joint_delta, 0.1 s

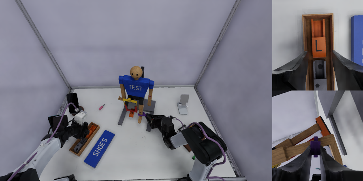R joints 23 104 29 58 1 103, 393 -105 97, 89 36 -28, -33 10 -94, 15. L joints 11 70 35 -14 26 27, 301 301 84, 66 -33 -67, -44 -90 1, 41. Camera -79 -18 836, 69 -1 -72, -2 -100 0

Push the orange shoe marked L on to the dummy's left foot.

R500500500500500500485 L497534467571495494500
